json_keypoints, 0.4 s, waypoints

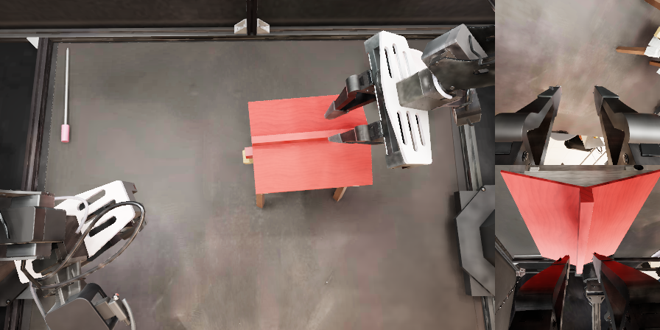R 151 -113 246, -4 50 -87, -100 -9 -1, 23. L 22 159 227, -1 -28 -96, 45 -86 25, 34. Camera 4 -1 705, 20 1 -98, -1 -100 -1
{"right": {"points": [155.8, -172.6, 349.7, 172.2, -111.1, 245.8, 129.6, -115.1, 245.5]}, "left": {"points": [23.1, 192.5, 342.0, 34.1, 135.5, 233.6, 9.9, 181.7, 220.2]}}

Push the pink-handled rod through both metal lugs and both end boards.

{"right": {"points": [202.6, -87.0, 346.7, 225.9, -9.1, 255.7, 185.2, -22.4, 244.7]}, "left": {"points": [106.9, 246.5, 295.1, 113.2, 196.9, 182.5, 93.5, 247.5, 172.7]}}
